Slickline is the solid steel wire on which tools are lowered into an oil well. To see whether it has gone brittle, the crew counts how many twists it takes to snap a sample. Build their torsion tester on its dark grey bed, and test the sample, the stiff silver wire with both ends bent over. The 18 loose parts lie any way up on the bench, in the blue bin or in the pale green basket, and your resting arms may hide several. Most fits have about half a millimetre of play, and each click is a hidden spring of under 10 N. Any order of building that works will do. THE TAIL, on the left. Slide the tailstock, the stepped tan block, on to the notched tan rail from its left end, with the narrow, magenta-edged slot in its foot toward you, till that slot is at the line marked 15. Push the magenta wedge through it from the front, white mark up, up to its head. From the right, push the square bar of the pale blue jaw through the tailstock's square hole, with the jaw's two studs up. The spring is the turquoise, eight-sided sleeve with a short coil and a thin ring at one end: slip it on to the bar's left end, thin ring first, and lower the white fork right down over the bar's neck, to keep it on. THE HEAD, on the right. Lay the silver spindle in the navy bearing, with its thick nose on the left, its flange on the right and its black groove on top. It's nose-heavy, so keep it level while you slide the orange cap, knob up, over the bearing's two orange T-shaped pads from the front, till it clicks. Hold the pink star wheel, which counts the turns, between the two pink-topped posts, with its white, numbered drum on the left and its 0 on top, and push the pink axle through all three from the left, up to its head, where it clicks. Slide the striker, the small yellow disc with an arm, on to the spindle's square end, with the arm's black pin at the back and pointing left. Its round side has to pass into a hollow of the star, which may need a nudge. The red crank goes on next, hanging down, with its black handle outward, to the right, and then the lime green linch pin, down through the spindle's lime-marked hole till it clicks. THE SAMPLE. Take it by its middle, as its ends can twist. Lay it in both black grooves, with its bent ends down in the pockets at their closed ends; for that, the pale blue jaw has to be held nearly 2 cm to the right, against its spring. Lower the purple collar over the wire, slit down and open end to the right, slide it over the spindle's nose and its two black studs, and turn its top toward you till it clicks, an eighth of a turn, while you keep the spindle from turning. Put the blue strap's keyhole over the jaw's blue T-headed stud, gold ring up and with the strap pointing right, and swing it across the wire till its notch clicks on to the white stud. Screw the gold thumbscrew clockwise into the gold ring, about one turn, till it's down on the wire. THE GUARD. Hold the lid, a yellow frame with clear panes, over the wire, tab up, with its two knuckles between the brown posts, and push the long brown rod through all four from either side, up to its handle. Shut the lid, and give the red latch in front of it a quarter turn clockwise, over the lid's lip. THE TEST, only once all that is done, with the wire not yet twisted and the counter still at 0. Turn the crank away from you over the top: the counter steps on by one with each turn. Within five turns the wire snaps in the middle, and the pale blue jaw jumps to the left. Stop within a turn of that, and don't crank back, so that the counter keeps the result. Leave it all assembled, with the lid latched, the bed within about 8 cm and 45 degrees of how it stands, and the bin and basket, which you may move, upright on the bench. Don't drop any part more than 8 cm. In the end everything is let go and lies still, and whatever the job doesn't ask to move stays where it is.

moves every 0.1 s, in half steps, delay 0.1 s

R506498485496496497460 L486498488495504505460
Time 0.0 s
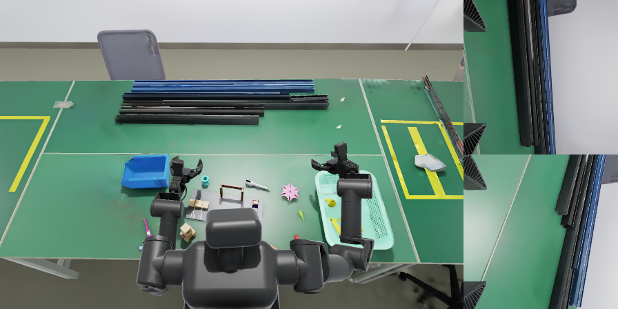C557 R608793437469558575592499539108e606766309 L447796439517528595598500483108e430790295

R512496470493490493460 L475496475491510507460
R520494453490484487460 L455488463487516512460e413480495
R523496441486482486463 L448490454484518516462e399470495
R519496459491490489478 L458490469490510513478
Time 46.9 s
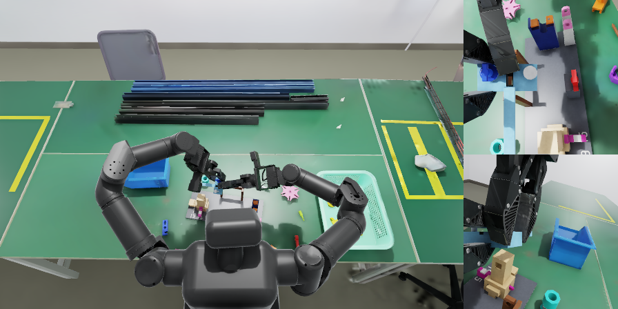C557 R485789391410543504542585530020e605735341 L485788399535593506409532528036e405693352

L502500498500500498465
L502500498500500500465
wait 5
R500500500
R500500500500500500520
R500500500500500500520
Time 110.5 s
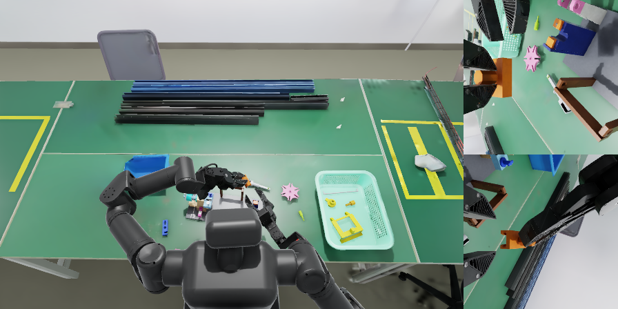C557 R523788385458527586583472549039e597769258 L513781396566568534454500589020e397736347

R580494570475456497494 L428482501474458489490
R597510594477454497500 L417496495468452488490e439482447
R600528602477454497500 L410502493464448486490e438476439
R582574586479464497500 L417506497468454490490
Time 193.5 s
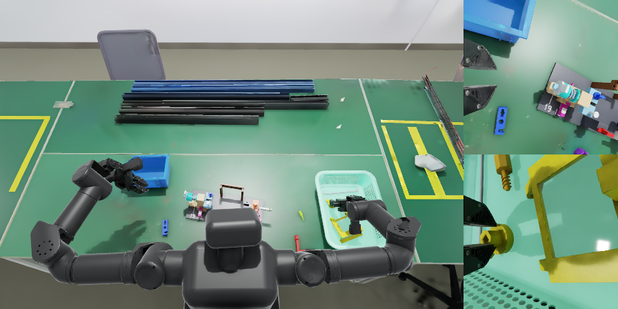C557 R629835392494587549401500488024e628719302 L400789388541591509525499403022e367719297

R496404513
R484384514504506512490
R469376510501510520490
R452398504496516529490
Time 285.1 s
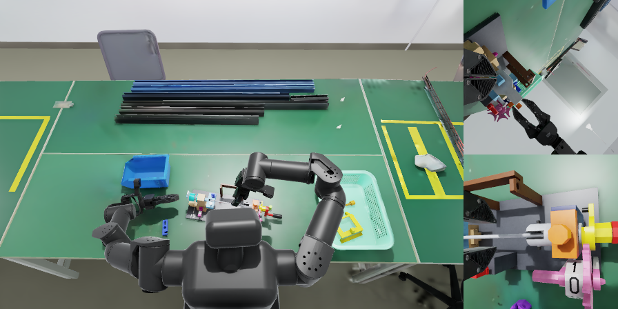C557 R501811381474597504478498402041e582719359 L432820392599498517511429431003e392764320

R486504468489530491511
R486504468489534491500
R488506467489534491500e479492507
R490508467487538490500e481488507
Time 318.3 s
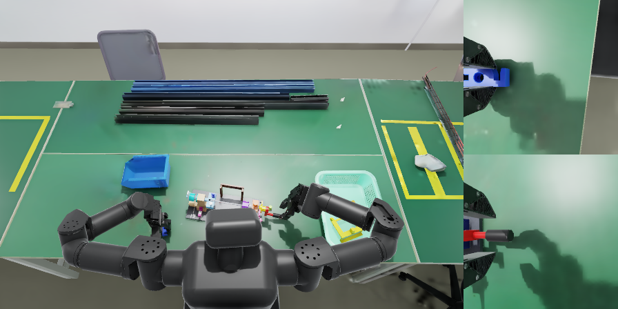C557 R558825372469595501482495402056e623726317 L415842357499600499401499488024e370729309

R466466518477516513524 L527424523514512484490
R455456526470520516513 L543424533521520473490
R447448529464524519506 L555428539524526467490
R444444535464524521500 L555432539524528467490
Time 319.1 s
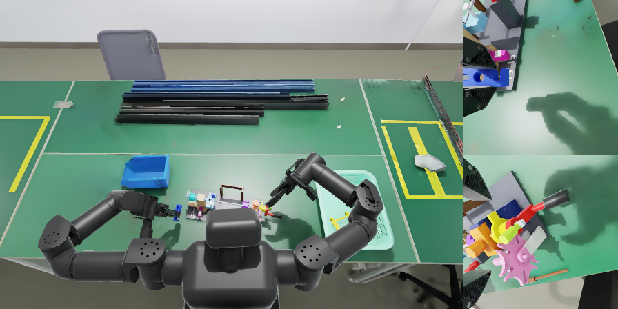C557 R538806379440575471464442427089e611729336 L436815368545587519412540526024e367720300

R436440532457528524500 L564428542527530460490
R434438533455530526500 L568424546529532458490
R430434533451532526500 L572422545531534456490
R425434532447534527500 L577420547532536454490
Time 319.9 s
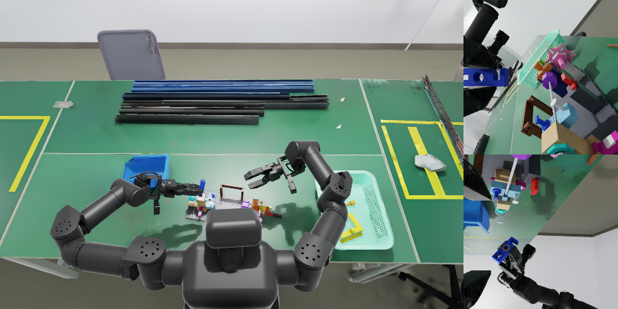C557 R509777391406519471480402501089e590736352 L467783385595531508475555580024e371726312

R456466522462522515500 L551448534520522469490
R462472515470518514500 L540460529517518476490
R465484509473514511500 L538462525515518478490e534540546
R466492502479510507500 L531470522512514480490e531536536
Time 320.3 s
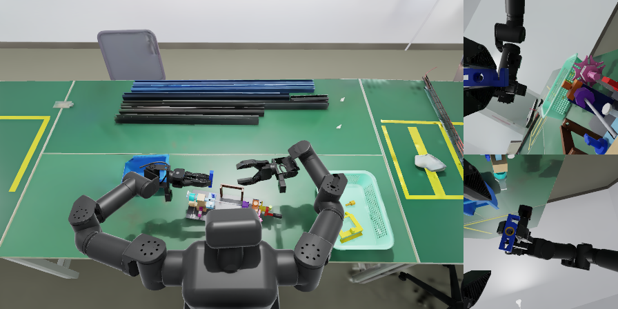C557 R499767396401500484496404527089e587739352 L477773390599510494501546589024e377733324

R465496496484506504500e516492496 L525472521510510483490
R467496492490504503500 L518480514509508489490
R469496492 L514484512507506491490
R483500492 L507490507503502496490
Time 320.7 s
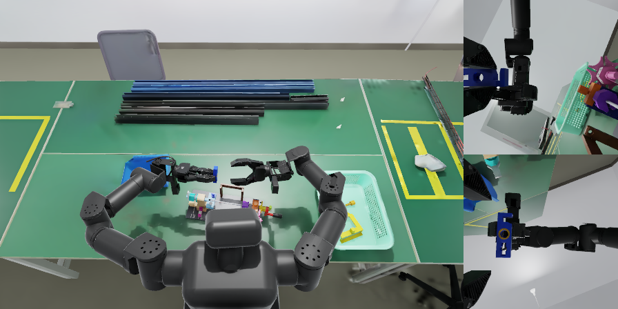C557 R492765396401495490501407537089e589739351 L481768393599500486513539591024e382738330

R494498497 L503496506
L501496504
L498496502
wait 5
R479498495499500504500
R465498492499502508500
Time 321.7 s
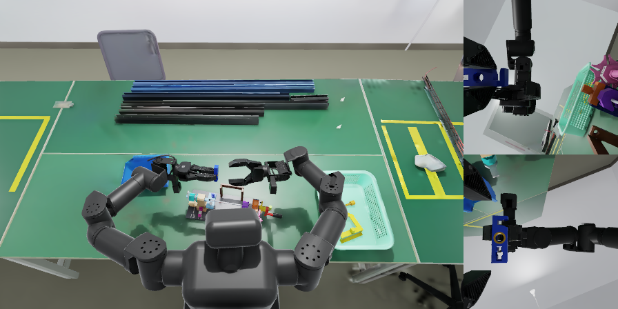C557 R491765396401495490501407537089e589739351 L482767394599499486513538592024e383739331

R468498490499502508500
R475500493
R477500497
R477500495
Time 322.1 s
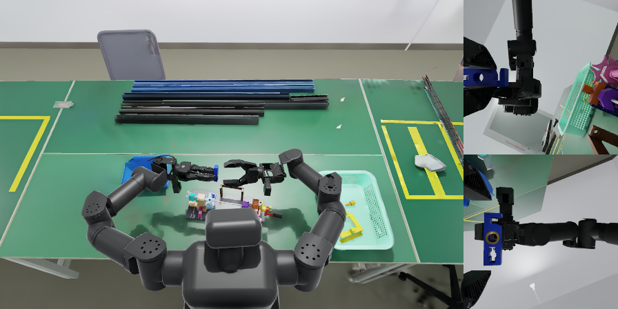C557 R485764395401491491505407537089e588741351 L482767394599499486513538592024e383739331

R485502496
R487502496
R488502498
R483502496
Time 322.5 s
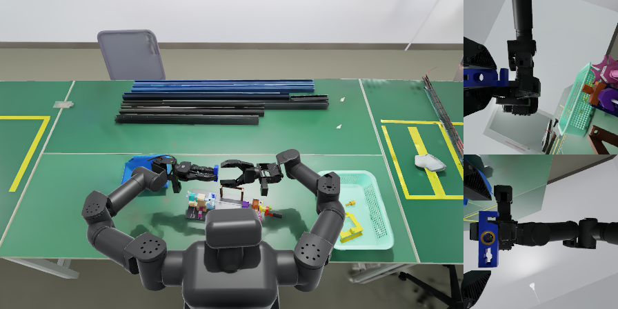C557 R482764395401491491505407537089e588741351 L482767394599499486513538592024e383739331

R483502496
R483500496
R492500497
R496502499
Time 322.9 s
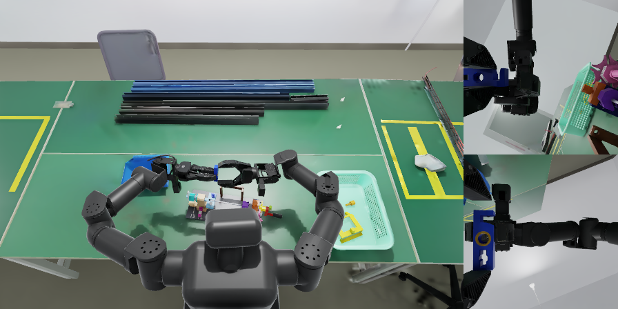C557 R479764394401491491505407537089e587741352 L482767394599499486513538592024e383739331

hold
R500502500500500500460
R500502500500500500460
R500502500500500500460
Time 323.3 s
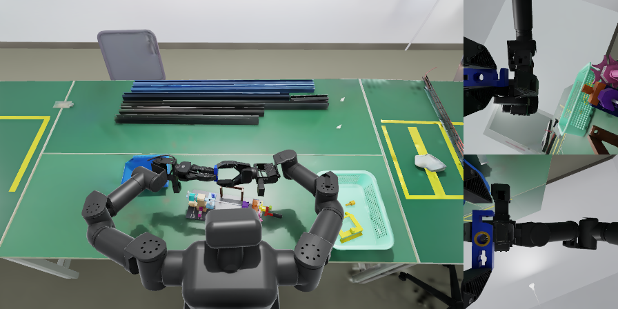C557 R479764394401491491505407537079e587741352 L482767394599499486513538592024e383739331

R500502498500500500460
R500502498500500500460
R500502498500500500460
hold
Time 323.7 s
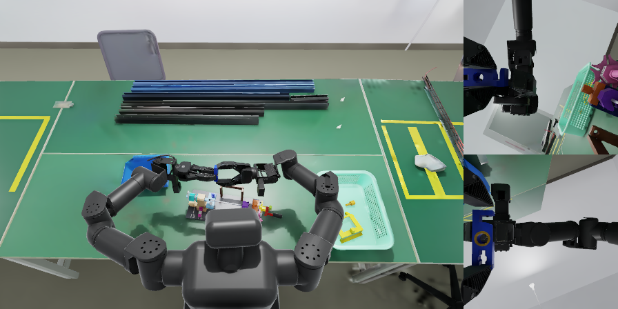C557 R479764394401490491506407537076e587741352 L482767394599499486513538592024e383739331

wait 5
L500500500500500500520
L500500500500500500520
L500500500500500500518
R501496504 L500500500500500500507
R501496504
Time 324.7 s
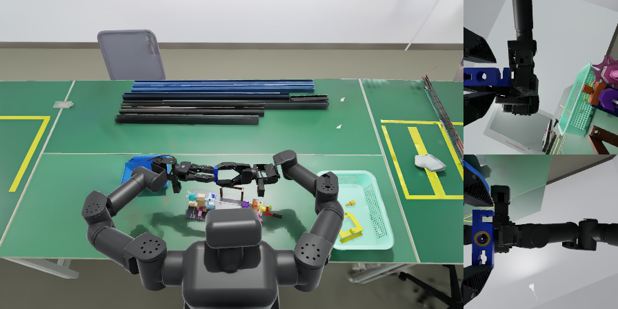C557 R479765394401491491505407537076e587741352 L482767394599499486513538592041e383739331

R500496502
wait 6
L480502503
L460502505
R500506500499498492490 L435504508494496501500
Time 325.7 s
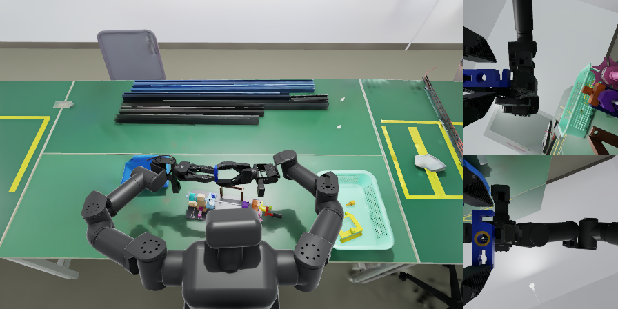C557 R479764394401490491506407537076e587741352 L480767394599499485514538591042e382738330

R500514500500496486490 L420506506488496500500
R502522500501496478490 L427512495475492497500
R502530500502494469490 L442516487465488494500
R501542496502492455490 L452524472453486492500
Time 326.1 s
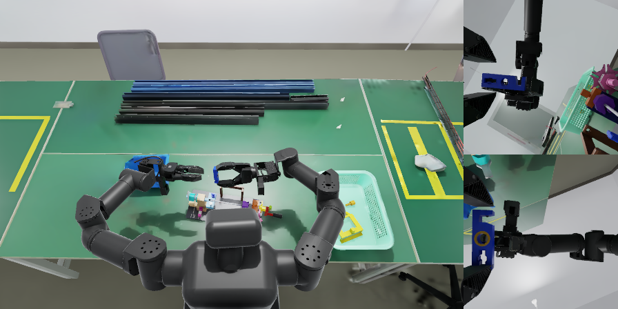C557 R479768394401503488493407537076e587737353 L466767394599495490511548587042e379736326

R501552496503490443490 L457526463444484491500
R503556494504486437490 L456532457438482492500
R503558496506486435490 L456530457436482492500
R499558494506486435490e469448522 L456530457436482490500
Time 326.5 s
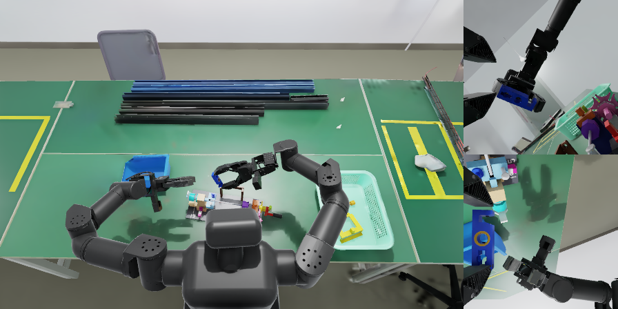C557 R480780393412543482453419534076e587726356 L457771388599487506506578562042e373734316

R499558492504486435490e456456522 L456530457436480490500
R497556492504486437490 L454532455436480490500
R497556492504486435490 L454532455436482490500
R497556494504486437490 L458530457440482490500
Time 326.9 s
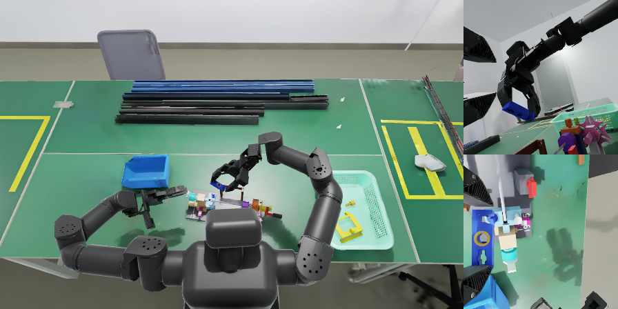C557 R481794392444579476418450527076e577716361 L448776381595487527507597522042e369729306

R496554497505488441490 L461528461442484491500
R496546499504490453490e419514510 L467524464451486492500
R498540498503492461490e432528505 L470520472459488493500
R493536495499496474490 L474518473465490494500
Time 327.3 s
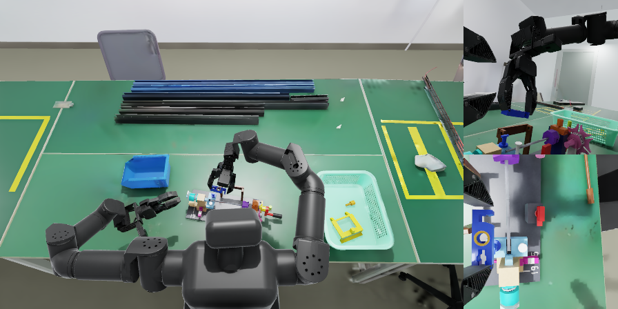C557 R482804392481595475403486519076e559714364 L440781374591494541513598486042e367725299

R491534493500496482490 L477516477469490496500
R496532499500498488490 L477516479469490496500
R500532498501498492490 L479516478469492494500
R500520498e498534498 L468522470455486492500
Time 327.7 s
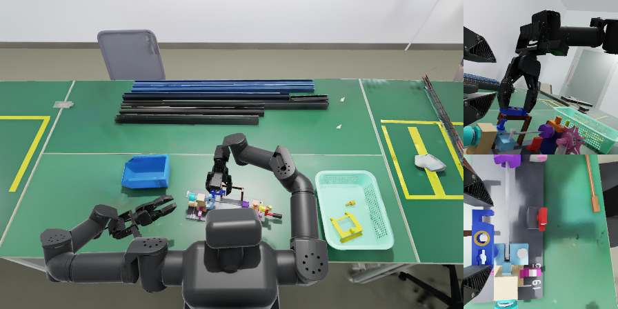C557 R481810391494597475401498516076e551718364 L436783370588501548518592465042e367721295

R500510498e506532497 L457528461440482492500
R493502495 L451532452434480490500
R496502497 L454530454436480488500
L453532452436480488500
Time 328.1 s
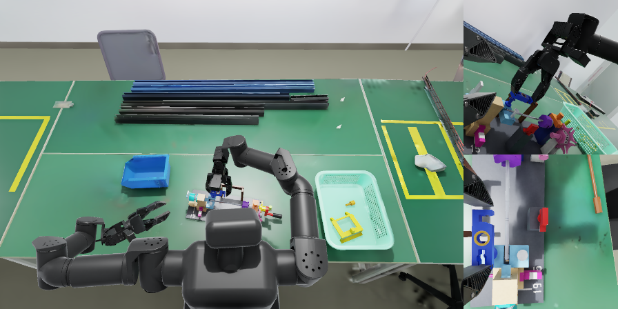C557 R481811391495597476401499516076e551722364 L427788364581516556531569435042e366716289

L455532451434480488500e503446490
Re504518498 L458530453438482490500e506440497
Re504520498 L462530452440484492500
R496500497 L469524460451486492500
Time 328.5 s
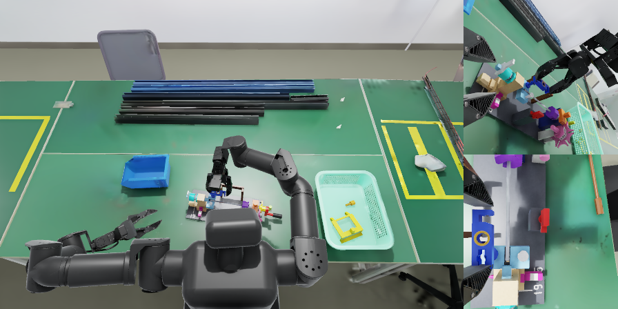C557 R481812391495597476401499516076e551723364 L418793356575535556546532417042e367706286

L476518467461488493500
L483514476469492494500
L483512480475494497500
Re504518498 L488508485482494498500
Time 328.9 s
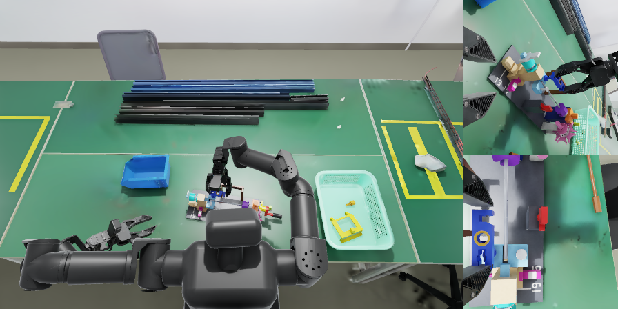C557 R481812391495597475401499516076e552724364 L413797351573546551554507416042e368699286

Re504520498 L490506487484496498500
R498502496 L497504492492498497500
hold
hold
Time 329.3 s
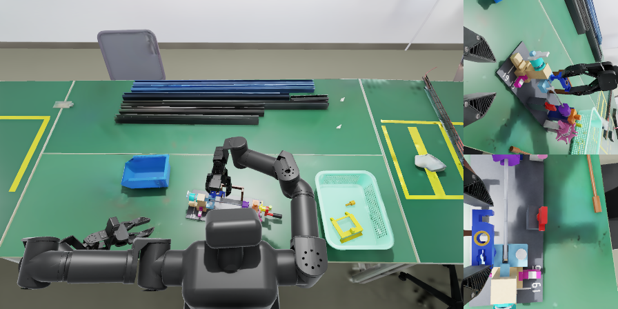C557 R481812391495597475401499516076e552726364 L411798349573549548556500417042e369696287

hold
hold
hold
hold
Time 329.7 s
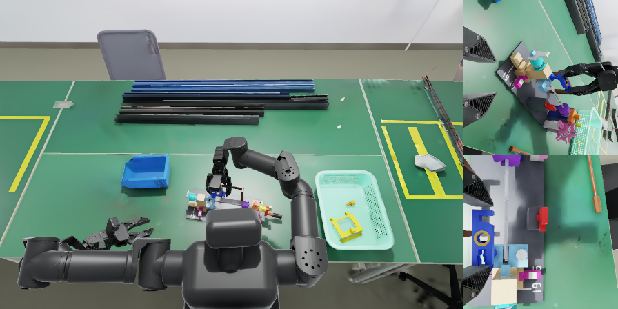C557 R481812391495597475401499516076e552726364 L411798349573549548556499417042e369696287

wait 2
R500504500
R498510498500502498490
R498512498
R498510500
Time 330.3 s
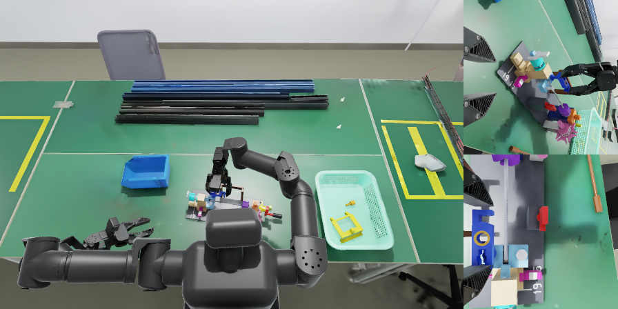C557 R481813391495597475401499517076e552727364 L411798349573549548556499417042e369696287

R500510502
R500508500
R500508498e501520496
R500508500e501522496
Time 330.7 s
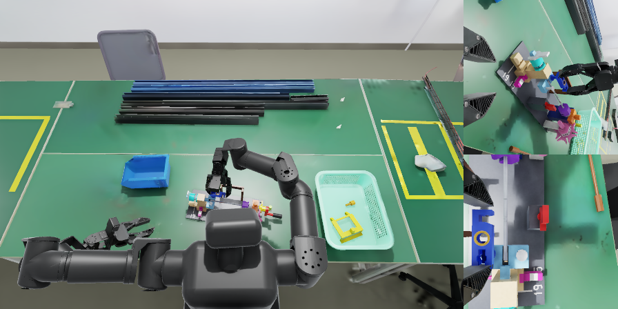C557 R481814391496597476401500517076e552728363 L411798349573549548556499417042e369696287

R498510496
R498508498
R500508500
R500510500
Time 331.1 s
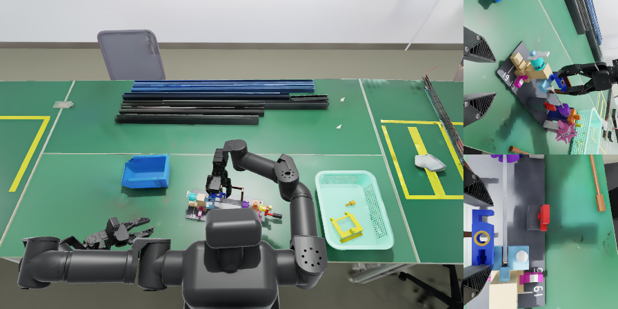C557 R481816391496597475401500517076e552731363 L411798349573549548556499417042e369696287

R500512498
R500512498
R500510500
R500508500e498516496
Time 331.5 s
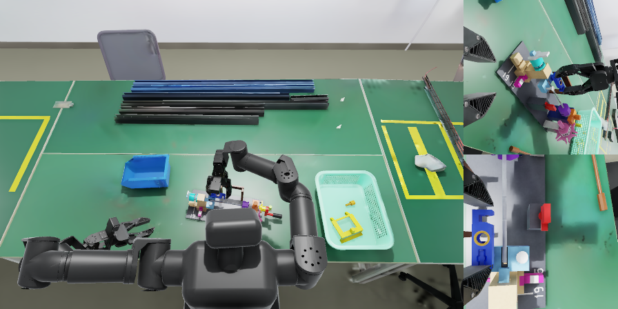C557 R481818391495597475401500517076e551732363 L411798349573549548556499417042e369696287

R500508498e498518496
R500508498
R500504500
hold
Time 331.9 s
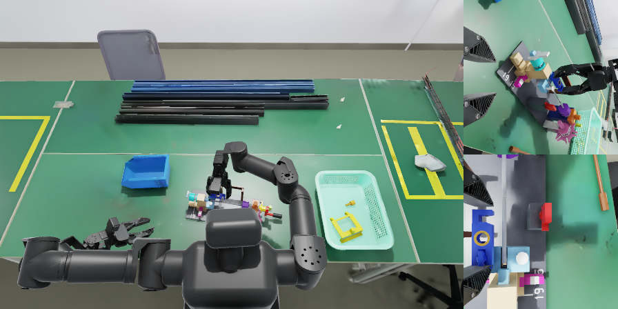C557 R481819391495597476401500517076e551734362 L411798349573549548556499417042e369696287

hold
hold
R499500496500514498490
R499500494500530498490
R497500492500536500490
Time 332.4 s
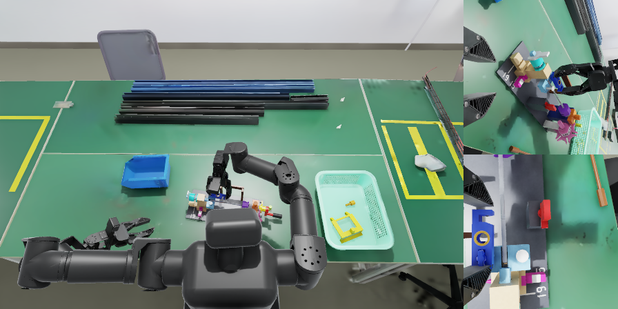C557 R481819391494597476403501524076e553734362 L411798349573549548556499417042e369696287

R497500490500536500490
R497500490500536500490
R497500490500536502490
R495500493500536502490e531520490
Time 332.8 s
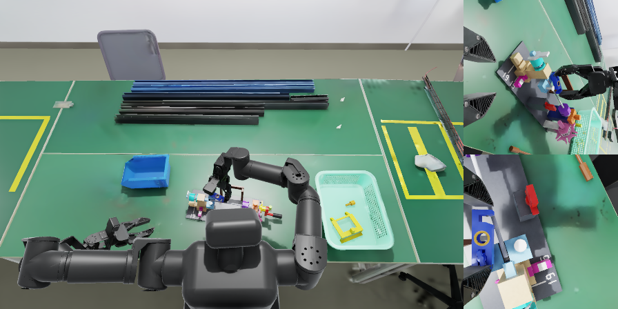C557 R480819389488597478413501549076e561734362 L411798349573549548556499417042e369696287

R495500493500536500490e523522491
R493500491500538500490
R493500493500536500490
R493500493500536500490
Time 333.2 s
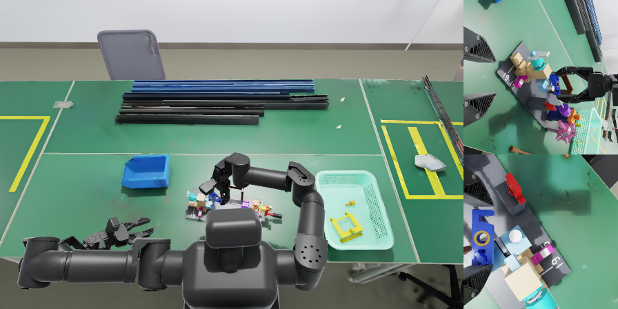C557 R479819388483597482429501571076e566737360 L411798349573549548556499417042e369696287

R493500493500536502490
R493500493500536502490
R493500493498536500490
R491500495498536500490
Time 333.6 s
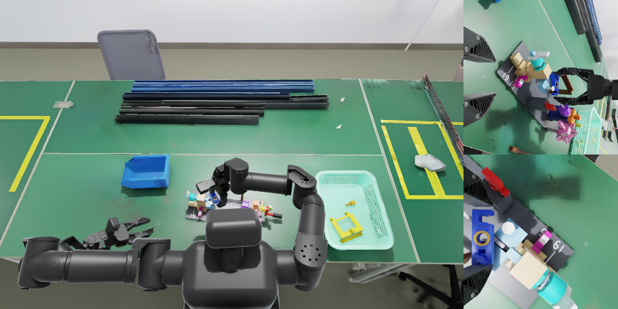C557 R477819387479597488451500587076e566740359 L411798349573549548556499417042e369696287

R491500495500536500490
R491500495500536500490
R491500495500536500490
R492500497498536502490
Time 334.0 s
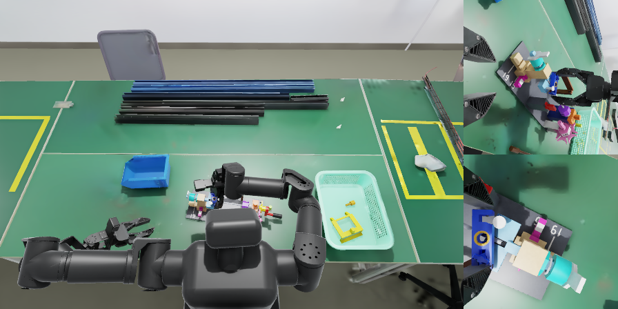C557 R476819387476597494475500597076e563745358 L411798349573549548556499417042e369696287

R490500497498538502490
R490500497498538500490
R490500497500536500490
R490500499500536500490
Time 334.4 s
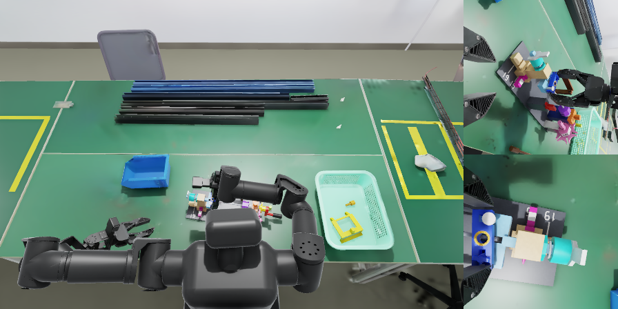C557 R474819387475597501502500600076e558751355 L411798349573549548556499417042e369696287

R490498499500538500490
R494496499500528500490e487458522
R496492499498520500490e490472513
R498492498498512500490e493486507
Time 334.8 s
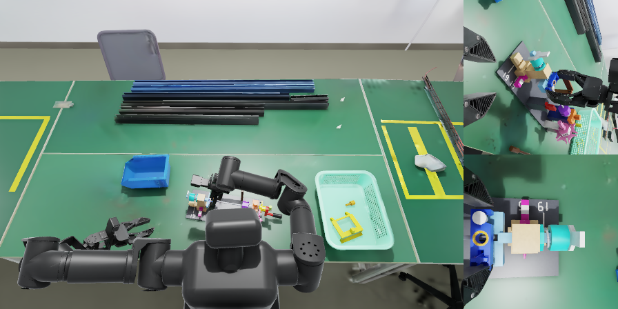C557 R473820387476597505518500598076e555747357 L411798349573549548556499417042e369696287

R498494500
R498494500
R498496500
R498496500
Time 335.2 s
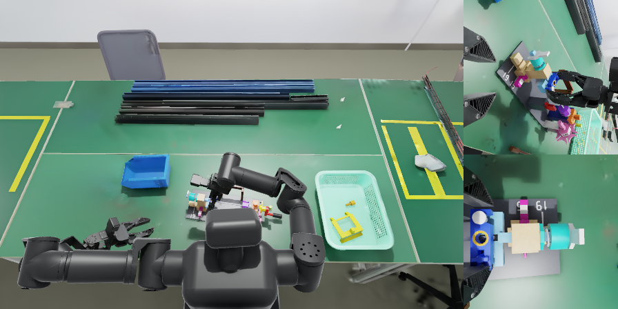C557 R473819387476597505522500598076e554746358 L411798349573549548556499417042e369696287

R498496500
R498496500
R500498500
R500500500
R500500500500500500520
R500500500500500500520e503488506
R500500500500500500518e503488506
R507504507502500498508
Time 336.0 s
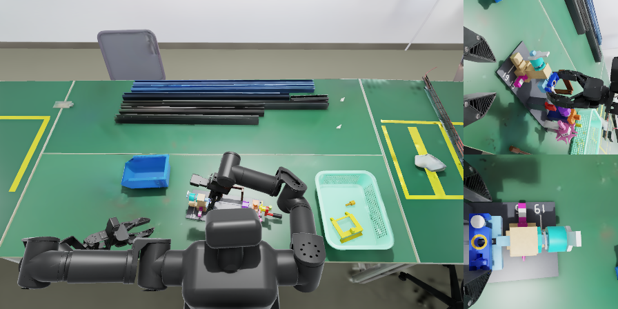C557 R472819386475597504521501598090e554745358 L411798349573549548556499417042e369696287

R507506505
R504504499
hold
hold
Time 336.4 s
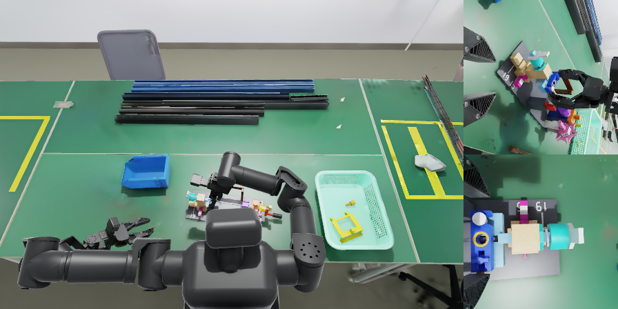C557 R473819387476597505521501598095e555745358 L411798349573549548556499417042e369696287

hold
hold
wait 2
R504482499
R508462499
